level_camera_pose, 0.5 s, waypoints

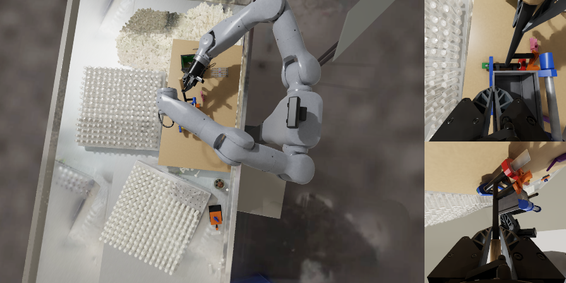R -144 960 321, -53 20 -83, 75 -35 -56, 12. L -171 990 219, -2 100 8, 100 1 8, 3. Camera 1167, 0 100 7, 100 0 0
R464740330447520417575465444012 L457747305498600508600501508003

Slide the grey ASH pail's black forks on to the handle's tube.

R464740330447520417575466444000 L457749307499600508600501508000
